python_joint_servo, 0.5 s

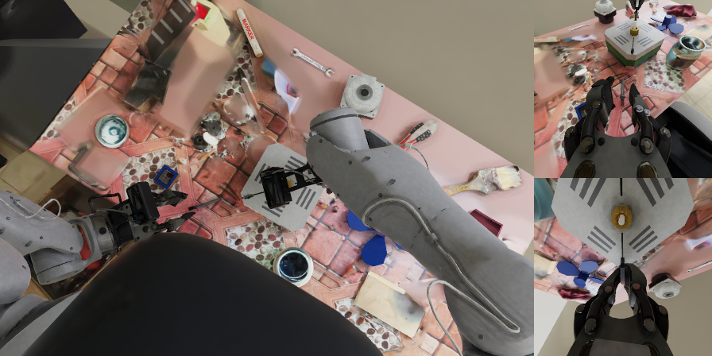R joints 3 -88 -35 -72 -47 -50 31, 390 5 96, 0 0 -100, 66 75 0, 7. L joints 73 -28 8 -100 38 30 49, 194 191 79, 77 -54 -34, -57 -82 0, 23. Camera 198 8 1078, 13 8 -99, 54 -84 0
right.servo_j([0.059, -1.536, -0.614, -1.249, -0.826, -0.871, 0.535])
right.gripper.move(0.007)
left.servo_j([1.271, -0.492, 0.141, -1.742, 0.655, 0.525, 0.850])
left.gripper.move(0.023)

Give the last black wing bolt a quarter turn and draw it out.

right.servo_j([0.225, -1.539, -0.666, -1.355, -0.687, -0.858, 0.535])
right.gripper.move(0.000)
left.gripper.move(0.024)
